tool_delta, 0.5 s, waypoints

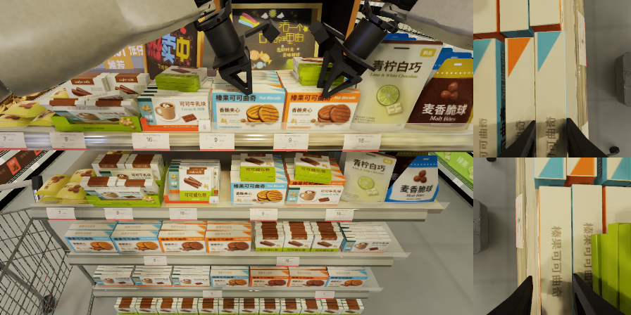R 200 184 521, -43 89 13, 1 -14 99, 34. L 24 182 522, 44 89 11, -3 14 -99, 26. Base. Head 0 36. Camera 281, 0 59 81, 100 0 0

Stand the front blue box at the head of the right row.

R494494509503500501483 L495504511498499499490 B500500500
